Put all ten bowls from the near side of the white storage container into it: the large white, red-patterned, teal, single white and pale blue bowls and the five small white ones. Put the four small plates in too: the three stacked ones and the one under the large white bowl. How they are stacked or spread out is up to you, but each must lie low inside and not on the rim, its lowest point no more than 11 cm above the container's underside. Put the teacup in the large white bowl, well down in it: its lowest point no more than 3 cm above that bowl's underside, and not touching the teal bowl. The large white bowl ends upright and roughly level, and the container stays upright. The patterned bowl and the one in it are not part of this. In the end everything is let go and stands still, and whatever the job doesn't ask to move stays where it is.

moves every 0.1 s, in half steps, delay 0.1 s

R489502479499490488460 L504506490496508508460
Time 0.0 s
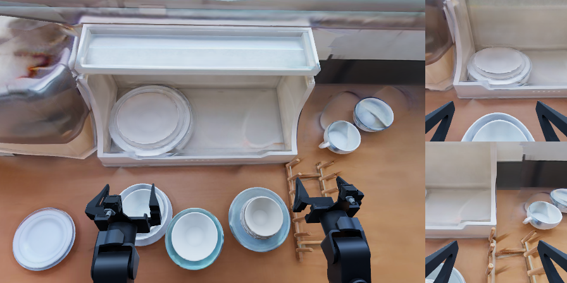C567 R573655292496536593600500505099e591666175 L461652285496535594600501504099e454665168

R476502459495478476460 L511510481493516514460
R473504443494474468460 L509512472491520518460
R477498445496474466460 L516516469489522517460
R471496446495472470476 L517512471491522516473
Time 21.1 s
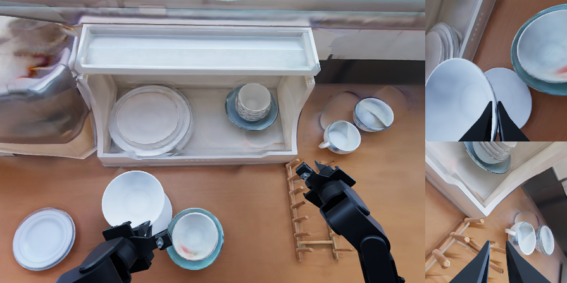C567 R574661302497562579559438551020e613655200 L474661267527577558543545422007e410641182

L549510561498490500494
L549512561496490498494
L553508563498490498494
L553508561498490498494
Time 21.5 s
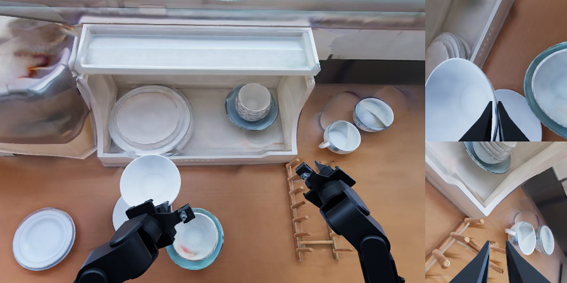C567 R574661302497562579559438551020e613655200 L483661278523576561549545425007e421648194

L555508559498492498494
L555508561498492500494
L555508561498492500494
L555508561498492500494
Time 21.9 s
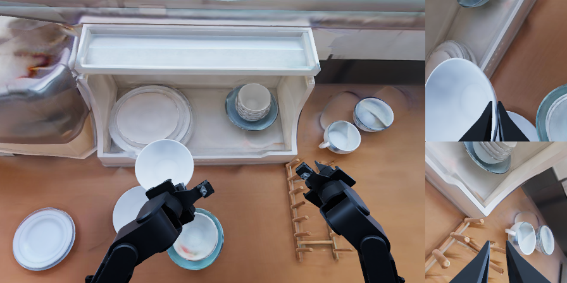C567 R574661302497562579559438551020e613655200 L491661289519576562555545429007e432651205

L555510559496492500494
L557508559496492500494
L557506559498492500494
L559506559498492500494
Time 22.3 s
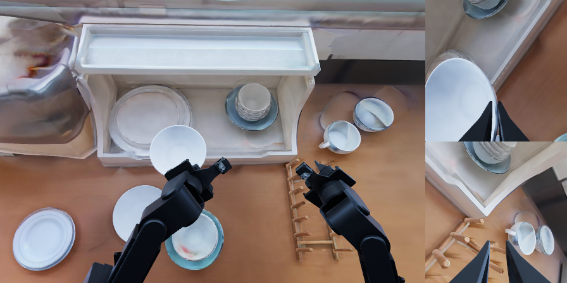C567 R574661302497562579559438551020e613655200 L500662301514576563560544433007e443651215

L559508559498494500494
L559508559498494500494
L557512557498494502494
L557516555498494502494
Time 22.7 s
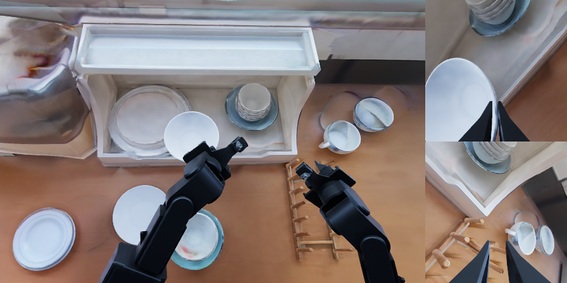C567 R574661302497562579559438551020e613655200 L508662312511575565565544438007e454649224

L554528549
L552538545
L531530526496500504494
L523536515494500504494
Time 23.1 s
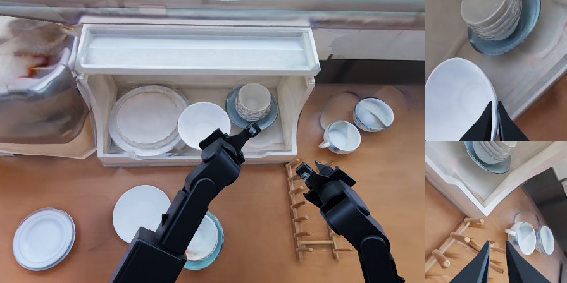C567 R574661302497562579559438551020e613655200 L516667321510576565567544439007e462646231

L523538515e511484521
L525540513e513482523
L522534507498504504494
L514526505
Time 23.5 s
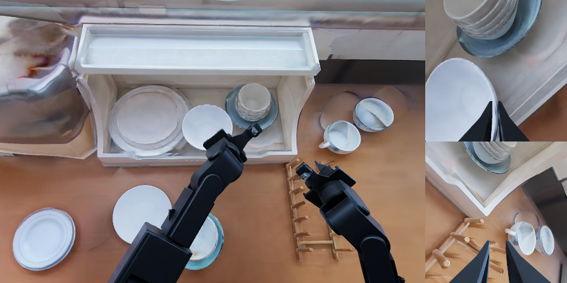C567 R574661302497562579559438551020e613655200 L518674324509576564567543439007e463644233

L516522503
L516520501
L512522501
L510522500
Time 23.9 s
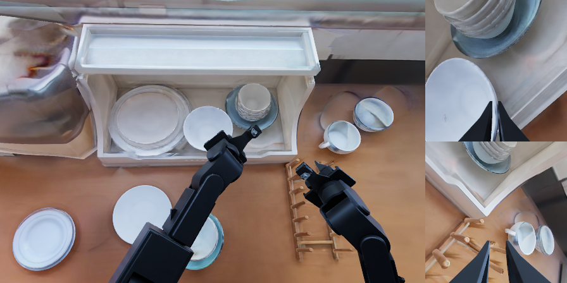C567 R574661302497562579559438551020e613655200 L519677324510576564567543439007e464644233

L508524498e502490510
L508524498e500490510
L508516498498504506494
L498510504
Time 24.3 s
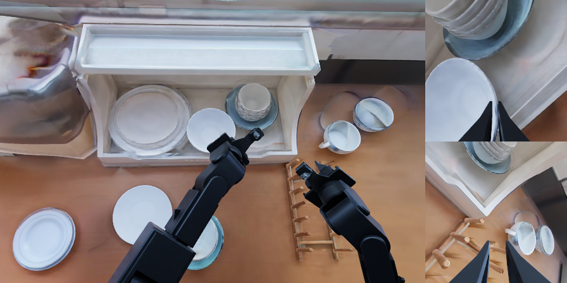C567 R574661302497562579559438551020e613655200 L521679324510576564567543439007e465643234

L498508502498500504524
L498508502500500504524
L498510500500500504518
L500512498
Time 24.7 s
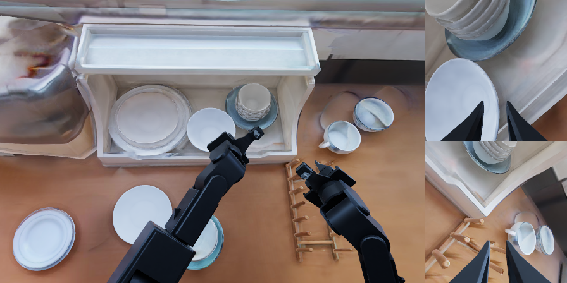C567 R574661302497562579559438551020e613655200 L521679325510576565567543439028e465643234

L498512498
L498508500
hold
hold
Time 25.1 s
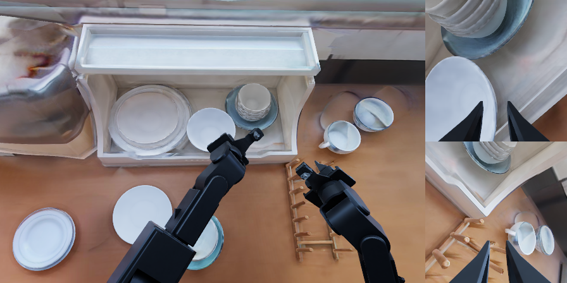C567 R574661302497562579559438551020e613655200 L521680324509576564566544439029e465643234

hold
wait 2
R506500504498504506534 L510476491
R512500509497508512534 L521452483
R517502513497510514520 L521436477504504496500
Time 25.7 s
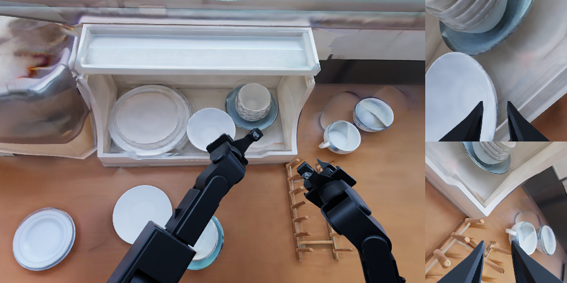C567 R575661302496562579562440550041e613655200 L520679323506578563566544439029e464643234

R513506513495510516500 L511440473504504496500
R515506513495512514500 L486458463504504500500
R511506513497512516500 L460480454504502502500
R503506514497510518500 L445496445502502504500
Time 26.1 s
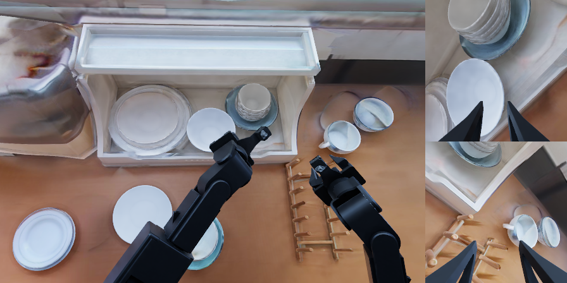C567 R580661304497563578570446546052e613655199 L520668320505575566564548440029e461643233

R501508514495510518500 L447498441502504504500
R505504514495510516500 L451488445504504502500
R505500516497510516500 L451486445504504504500
R505496520499510518500 L451494443502504504500
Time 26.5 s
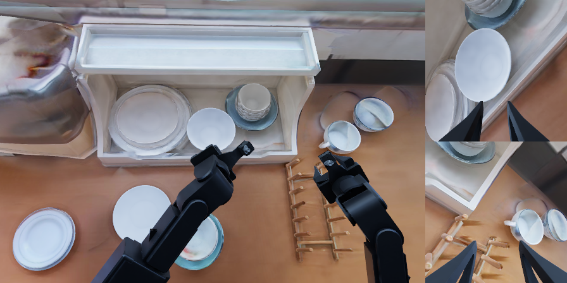C567 R583662305496565576578455543052e611656199 L508667311501574567560553440029e450647225

R503498520499510518500 L449496443502504504500
R505500518497512516500 L447500443504502504500
R503500518497510518500 L447500443504502504500
R501498520499510518500 L445500443502502504500
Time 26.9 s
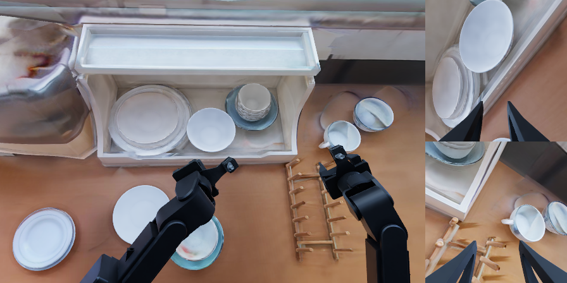C567 R587662307496566575585463537052e609657200 L497667301499573568556557440029e439648217

R505498520497510518500 L443496445504502506500
R501500518497510518500 L443496445504502506500
R505498518497510516500 L445498443504504506500
R501500516497510518500 L445498445504504506500
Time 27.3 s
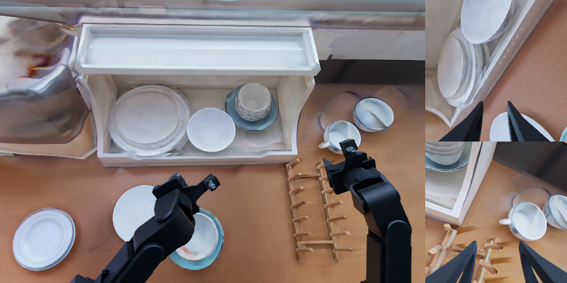C567 R590662309494567574591473531052e607657201 L486667292495572570552561441029e429647208

R503500520499510518500 L443496445504502506500
R501500520497508518500 L443496445504502506500
R503500520497510516500 L445496445504502506500
R505498522497508514500 L443496445504502508500
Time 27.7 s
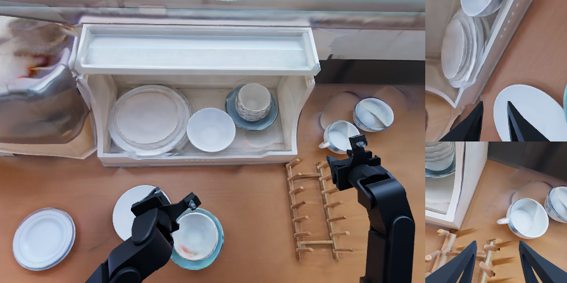C567 R593663311493567574595483524052e606658202 L474668283493570571548565441029e418644198

R501502522495506514500 L445496445504502508500
R505504524495506512500 L445496445504502506500
R505504524494504510500 L445496445502502506500
R507506526492502508500 L443496445502502508500
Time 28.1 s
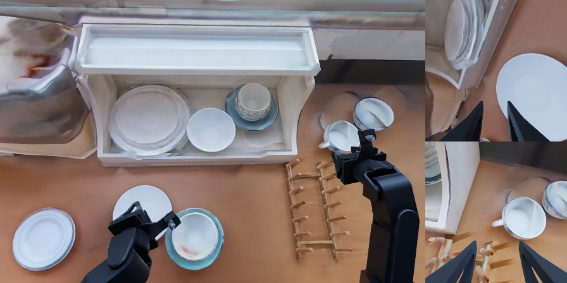C567 R596663314492569572597490520052e605657205 L463668274489568573543569442029e408638187

R511504531494502506500 L445496445504502508500
R514504531492502504500 L447502443504502508507
R515506529490500504500 L447504443502502508507
R520504531492500502500 L447506445502502508500
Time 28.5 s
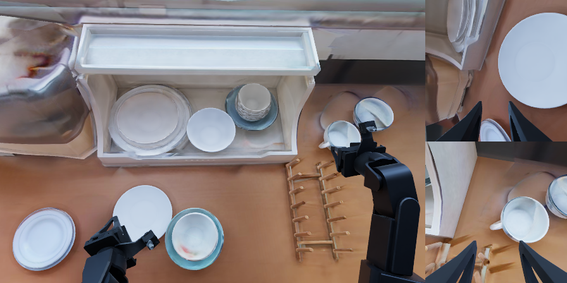C567 R597665318490573568598495520052e605655210 L451669265486565575539573444033e399630177

R527504529492500500500 L447502447504502508500
R525506529490500500500 L447508443500502508500
R523506529490500500500 L449506445500504508500
R523504529490500500500 L447506447502502508500
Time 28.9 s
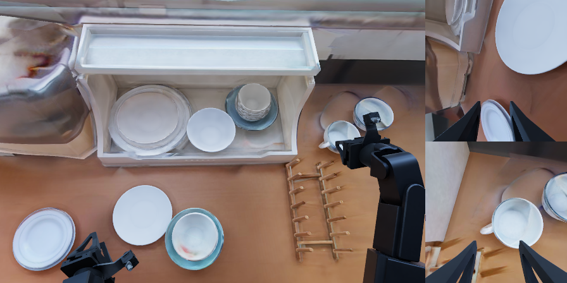C567 R603667322491577563598496519052e607651216 L439671256483562576534577445035e393619167

R519506529490498500500 L447506447502502508500
R519508529490498502500 L447512443498502508500
R519508529490498502500 L441512447500502510500
R519510527490500500500 L436514449499502512500e485444473
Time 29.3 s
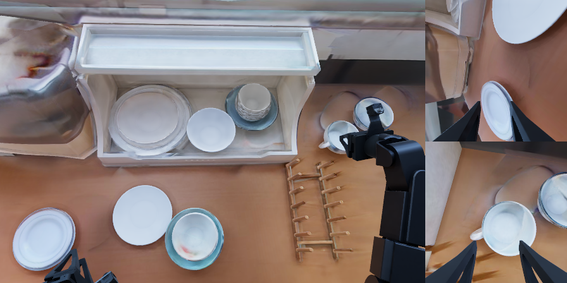C567 R607668327490581558598498520052e610647222 L430671247482559579529580447035e388607161

R517512525490500500500 L435518445497500512500e487448477
R511516521490498500500 L435516447498498510500
R511516519490498500500 L440514453497500512500
R507510514492500498500 L460510468498500510500
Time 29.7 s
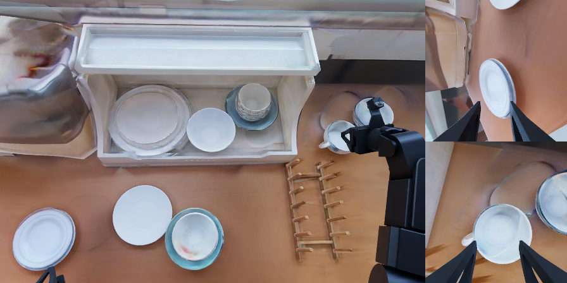C567 R610671330489584553598500521052e611642227 L418673238479556580524582449035e385598158

R505510512492500498500 L467516474498500506500
R501512512494498498500 L467514482502502506500
R505512512494500498500 L461518478498500508500
R504506508 L475512485
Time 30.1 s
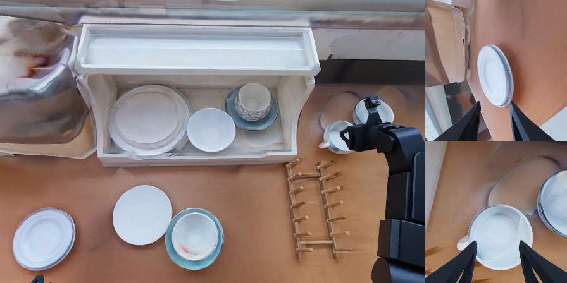C567 R610674332489586549598501521052e612640230 L412676234477554581520584449035e385595158

R504504506 L484512495
R502504508496498498500 L490514504500500504500
R502504506 L488516503
R504500508 L492514508
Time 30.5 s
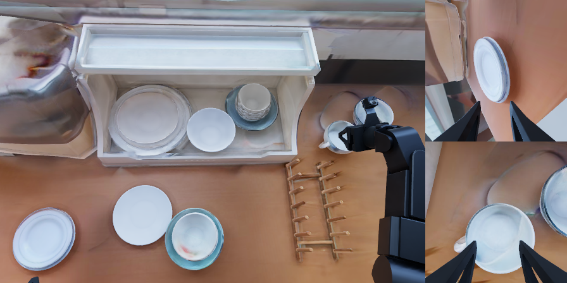C567 R610676332488587547598502521052e612639231 L409678234476554581517584449035e385595157

R504502508498500496500 L494518502500498502500
R502504508 L494516502
R500502508496498498500 L496518502
R500498508 L498512500
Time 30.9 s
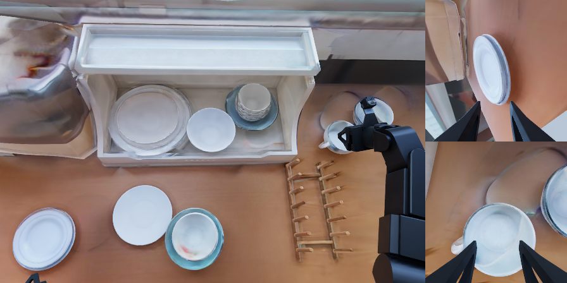C567 R611678332489588546598501521052e612638232 L407680235475553581516585449035e386598156

R502496508 L500506498
R502494506 L502504496
R502496504 L502504496
R502494506 L502504496
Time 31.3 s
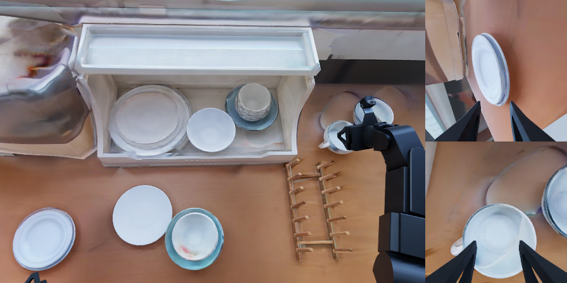C567 R611678333489588545598502521052e612637233 L407680235474553581516585450035e386599156

R500494506 L502504496
R500494504 L502504496
R500496502 L502504496
hold
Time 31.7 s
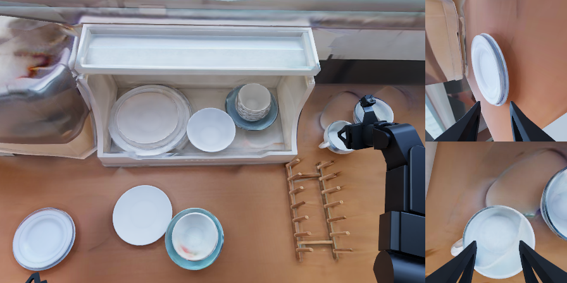C567 R611677333489588545598501521052e612637233 L407681235474553581516585449035e386599156

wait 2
R502516502 L496518510
R504532502 L493536522
R504542500 L486534535
R502540500 L482522539
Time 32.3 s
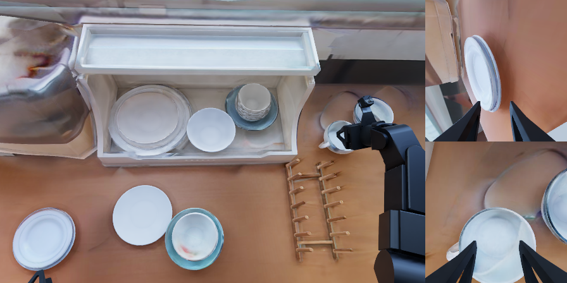C567 R611681334490588546598500521052e612636234 L407686237475554580517584448035e388604155

R500536504 L482512539
R498532506 L482508539
R496522500 L491504526
R496514496 L493498512
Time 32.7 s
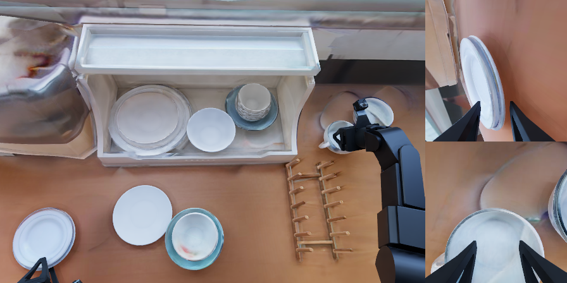C567 R612686335490588546598500521052e612634236 L405689244475554581516584449035e389609157

R496506498500500502540 L498498502502502502465
R496506498500500502540 L498498502502502502465
R496508496498500502533 L498500502500500500480
R496514492498500502522 L498498502500500500490
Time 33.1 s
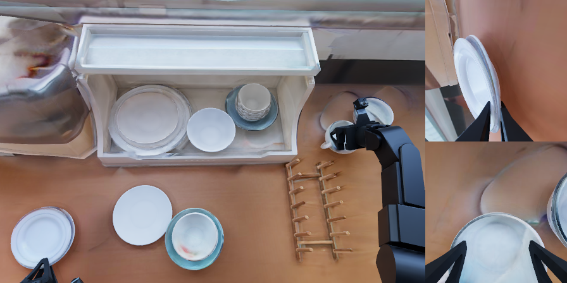C567 R611685336490588547598500522077e612634236 L404689244475553581516585450011e389609157

R496510496498500500521 L498498502500500500490
R496510494498500500521 L498498502500500500490
R494488496500500502521 L500484502
R496466496502500502521 L504470502502502502490
R494432502508500502521 L514450501506502502490
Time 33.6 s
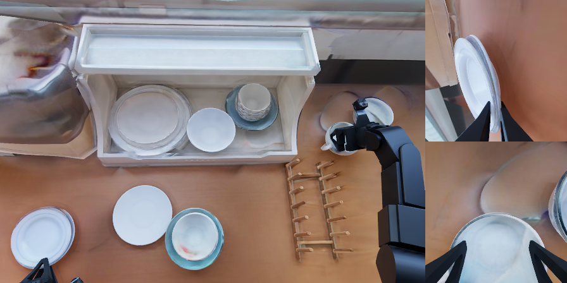C567 R611686334490589544598500522077e612634236 L404688244474553581516585449010e389609157

R497396512516500503521 L524436501508504500490
R499366522522500501521 L540428500510508500491
R501356522524500501521 L545404514518510501492
R503402518520500501521 L541408524520510499492
